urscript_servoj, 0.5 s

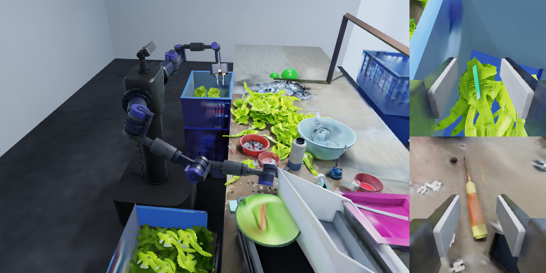R joints 156 -63 -84 -24 46 71 -72, 849 -361 42, 48 51 -71, 79 -60 9, 34. L joints 4 -17 -9 -101 -121 81 64, 394 649 184, 15 -48 -87, -95 -30 0, 41. Camera 494 -1560 1135, -9 82 -56, 99 11 0
servoj([2.7165, -1.0934, -1.4630, -0.4191, 0.8097, 1.2389, -1.2603]) # right
rq_move(158) # right
servoj([0.0675, -0.3015, -0.1567, -1.7561, -2.1091, 1.4147, 1.1208]) # left
rq_move(140) # left

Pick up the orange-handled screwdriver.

servoj([2.7117, -1.0968, -1.4616, -0.4079, 0.8119, 1.2265, -1.2643]) # right
servoj([0.0718, -0.3017, -0.1555, -1.7571, -2.1005, 1.4155, 1.1152]) # left
rq_move(141) # left
